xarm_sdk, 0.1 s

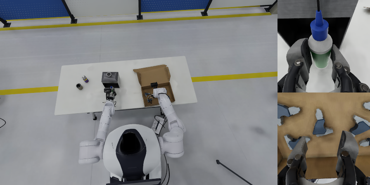R 476 -251 56, 27 1 -96, 6 -100 0, 59. L 564 186 103, 97 -9 -25, -9 -100 -1, 36. Camera 2 -45 1335, 38 -3 -93, -8 -100 -1
right.set_servo_cartesian([475.6, -251.2, 56.3, 179.7, -15.8, 3.4])
right.set_gripper_position(421)
left.set_servo_cartesian([563.9, 186.0, 103.4, -178.0, -75.7, -7.2])
left.set_gripper_position(255)

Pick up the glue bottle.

right.set_servo_cartesian([475.6, -250.6, 56.2, 179.7, -15.8, 3.4])
right.set_gripper_position(423)
left.set_servo_cartesian([550.6, 164.7, 118.9, -173.3, -76.1, -16.8])
left.set_gripper_position(155)
